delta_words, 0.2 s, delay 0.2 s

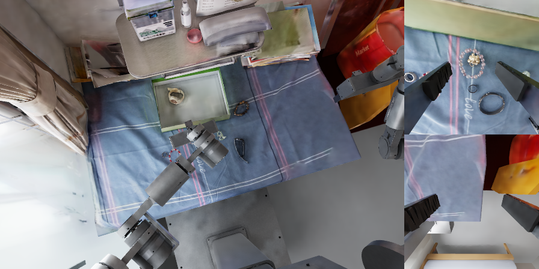R 518 997 345, 1 100 0, 95 -1 30, 96. L -32 1157 231, -6 99 16, 93 -1 37, 66. Camera 1198, 0 98 20, 100 0 0

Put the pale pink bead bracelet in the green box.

L down 20 near 1 cw 1 close 1
